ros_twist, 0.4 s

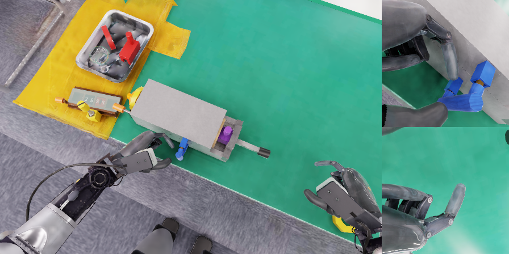R 386 -183 133, 3 68 -73, 100 -4 0, 65, tips 45 104 136, 55 145 151, 32 95 72, 10 104 72, -13 111 70. L 287 182 70, 25 -89 -38, -96 -27 -1, 28, tips 40 -127 101, 44 -128 147, 18 -97 70, -3 -104 71, -18 -108 68. Camera 203 77 759, 25 12 -96, 45 -89 0

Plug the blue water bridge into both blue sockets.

right_twist: {linear: {x: 0.000, y: 0.000, z: 0.000}, angular: {x: 0.00, y: 0.00, z: 0.00}}
right_gripper: {position: 0.069}
right_thumb: {thumb_x: 0.000, thumb_y: 0.000, thumb_z: 0.000}
right_index: {index_x: 0.000, index_y: 0.000, index_z: 0.000}
right_middle: {middle_x: 0.000, middle_y: 0.000, middle_z: 0.000}
right_ring: {ring_x: 0.000, ring_y: 0.000, ring_z: 0.000}
right_little: {little_x: 0.000, little_y: 0.000, little_z: 0.000}
left_twist: {linear: {x: -0.085, y: 0.078, z: 0.102}, angular: {x: 0.00, y: 0.01, z: 0.01}}
left_gripper: {position: 0.059}
left_thumb: {thumb_x: 0.011, thumb_y: 0.027, thumb_z: 0.062}
left_index: {index_x: 0.005, index_y: -0.037, index_z: 0.012}
left_middle: {middle_x: 0.000, middle_y: 0.000, middle_z: 0.000}
left_ring: {ring_x: 0.000, ring_y: 0.000, ring_z: 0.000}
left_little: {little_x: 0.000, little_y: 0.000, little_z: 0.000}
